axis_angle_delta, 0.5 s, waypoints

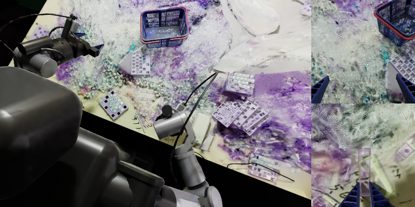R 234 -256 19, 16 -3 -99, -17 -98 0, 16. L 438 212 220, 81 -14 -57, -16 -99 2, 103. Camera 125 -218 925, 20 9 -98, 38 -93 0

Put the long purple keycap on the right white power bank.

right position: 0.3 -1.1 3.6; rotation: -0.41 -0.85 -0.32 0.4; gripper: 0.6
